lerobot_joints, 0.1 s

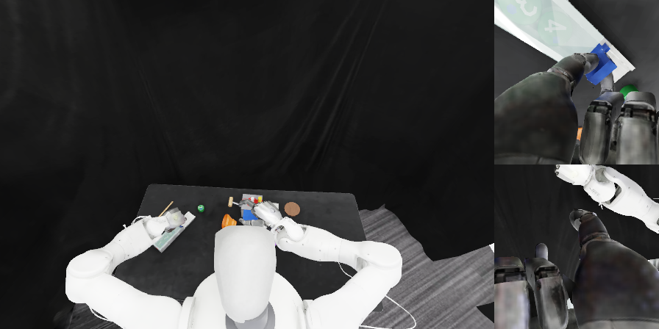R joints 85 -53 -13 115 -89 -38 -9, 426 18 271, 21 88 -43, -87 -3 -49, 48, tips -38 -65 203, -37 -123 202, -19 -75 100, -1 -79 94, 18 -86 82. L joints 93 -66 -30 85 -138 -14 8, 488 343 50, 34 18 -92, 77 -61 17, 10, tips -40 85 193, -40 106 194, -27 76 99, -7 78 93, 13 87 85. Camera -89 -5 1209, 64 0 -77, 1 -100 0
{"right_j1.pos": 85.4, "right_j2.pos": -53.3, "right_j3.pos": -12.6, "right_j4.pos": 114.6, "right_j5.pos": -88.9, "right_j6.pos": -38.0, "right_j7.pos": -8.8, "right_grip.pos": 50, "right_thumb_x.pos": -38.5, "right_thumb_y.pos": -65.4, "right_thumb_z.pos": 203.4, "right_index_x.pos": -36.9, "right_index_y.pos": -123.1, "right_index_z.pos": 202.1, "right_middle_x.pos": -19.2, "right_middle_y.pos": -75.5, "right_middle_z.pos": 99.7, "right_ring_x.pos": -0.5, "right_ring_y.pos": -78.7, "right_ring_z.pos": 93.6, "right_little_x.pos": 17.7, "right_little_y.pos": -85.8, "right_little_z.pos": 81.6, "left_j1.pos": 93.4, "left_j2.pos": -65.7, "left_j3.pos": -30.5, "left_j4.pos": 85.3, "left_j5.pos": -137.5, "left_j6.pos": -14.1, "left_j7.pos": 8.1, "left_grip.pos": 11, "left_thumb_x.pos": -39.5, "left_thumb_y.pos": 85.3, "left_thumb_z.pos": 193.2, "left_index_x.pos": -40.3, "left_index_y.pos": 105.6, "left_index_z.pos": 194.0, "left_middle_x.pos": -27.0, "left_middle_y.pos": 75.6, "left_middle_z.pos": 99.4, "left_ring_x.pos": -7.3, "left_ring_y.pos": 78.2, "left_ring_z.pos": 93.1, "left_little_x.pos": 13.0, "left_little_y.pos": 87.2, "left_little_z.pos": 85.2}

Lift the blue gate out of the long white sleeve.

{"right_j1.pos": 85.4, "right_j2.pos": -53.3, "right_j3.pos": -12.6, "right_j4.pos": 114.6, "right_j5.pos": -88.9, "right_j6.pos": -38.0, "right_j7.pos": -8.8, "right_grip.pos": 52, "right_thumb_x.pos": -38.2, "right_thumb_y.pos": -66.0, "right_thumb_z.pos": 203.2, "right_index_x.pos": -36.6, "right_index_y.pos": -122.3, "right_index_z.pos": 201.9, "right_middle_x.pos": -19.2, "right_middle_y.pos": -75.5, "right_middle_z.pos": 99.7, "right_ring_x.pos": -0.5, "right_ring_y.pos": -78.7, "right_ring_z.pos": 93.5, "right_little_x.pos": 17.6, "right_little_y.pos": -85.9, "right_little_z.pos": 81.6, "left_j1.pos": 93.4, "left_j2.pos": -65.6, "left_j3.pos": -30.5, "left_j4.pos": 85.3, "left_j5.pos": -137.5, "left_j6.pos": -14.1, "left_j7.pos": 8.1, "left_grip.pos": 0, "left_thumb_x.pos": -39.8, "left_thumb_y.pos": 84.9, "left_thumb_z.pos": 193.5, "left_index_x.pos": -40.1, "left_index_y.pos": 105.1, "left_index_z.pos": 193.8, "left_middle_x.pos": -27.0, "left_middle_y.pos": 75.6, "left_middle_z.pos": 99.4, "left_ring_x.pos": -7.3, "left_ring_y.pos": 78.2, "left_ring_z.pos": 93.1, "left_little_x.pos": 13.0, "left_little_y.pos": 87.2, "left_little_z.pos": 85.2}
